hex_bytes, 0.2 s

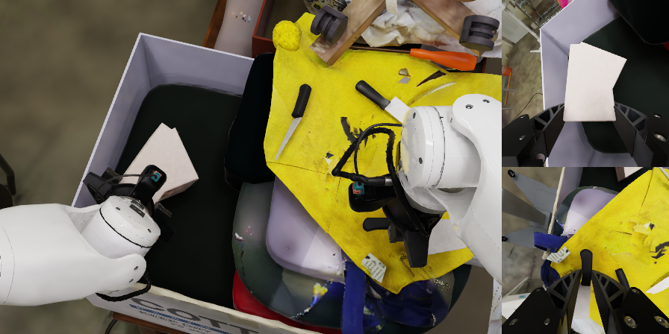R 188 827 295, -6 100 6, -3 -6 100, 15. L -179 999 407, -5 80 59, 79 39 -47, 65. Camera 1258, 0 91 41, 100 0 0

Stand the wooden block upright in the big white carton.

800800800800800800FFF83D7B178B8D1787AFABD1
